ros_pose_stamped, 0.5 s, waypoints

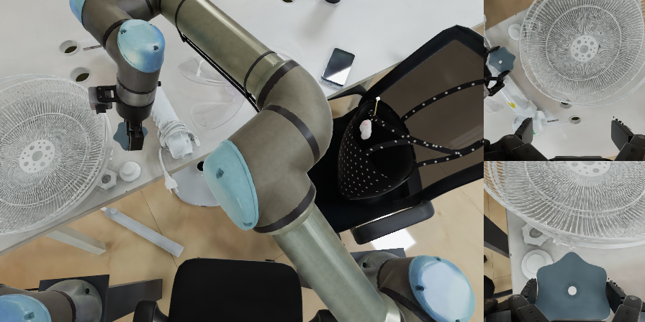R 413 232 860, -8 37 -93, 98 20 0, 78. L 363 442 1166, 47 -1 -88, 1 100 0, 87. Camera 69 -2 1510, 36 -7 -93, -9 -100 4
right_pose: {position: {x: 0.4129, y: 0.2322, z: 0.8598}, orientation: {x: -0.623, y: -0.759, z: -0.119, w: 0.149}}
right_gripper: {position: 0.0784}
left_pose: {position: {x: 0.3628, y: 0.4423, z: 1.1661}, orientation: {x: 0.003, y: 0.971, z: -0.003, w: 0.241}}
left_gripper: {position: 0.0873}

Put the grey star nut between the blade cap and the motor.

right_pose: {position: {x: 0.4261, y: 0.2395, z: 0.7989}, orientation: {x: -0.623, y: -0.759, z: -0.119, w: 0.149}}
right_gripper: {position: 0.0383}
left_pose: {position: {x: 0.3628, y: 0.4422, z: 1.1661}, orientation: {x: 0.003, y: 0.971, z: -0.003, w: 0.241}}
